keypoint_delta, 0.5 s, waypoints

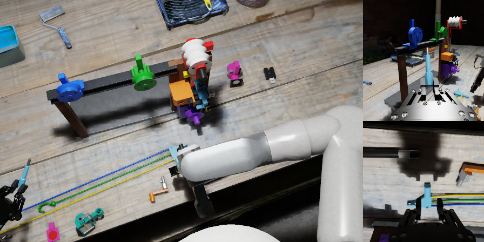R 2 998 268, -11 96 24, -92 0 -40, 26. L -376 779 161, 55 -16 82, 83 0 -56, 12. Camera 1067, 0 92 39, 100 0 0

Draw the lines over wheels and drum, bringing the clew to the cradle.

R497518509505500502496500499 L500500500490500507510500493
